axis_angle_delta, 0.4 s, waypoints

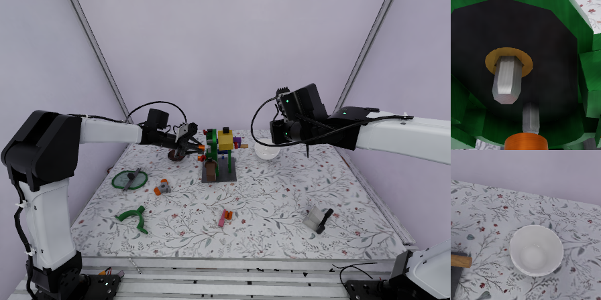R 391 -162 273, 84 9 -53, 17 -98 11, 48. L 442 127 148, 17 -88 -44, -97 -7 -24, 26. Camera -74 2 598, 74 3 -67, 2 -100 -2

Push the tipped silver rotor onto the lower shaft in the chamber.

right position: 0.0 0.0 0.0; rotation: 0.73 0.49 0.48 0.1; gripper: 4.9
left position: -0.2 -0.2 0.2; rotation: -0.67 0.05 -0.74 1.3; gripper: 0.0
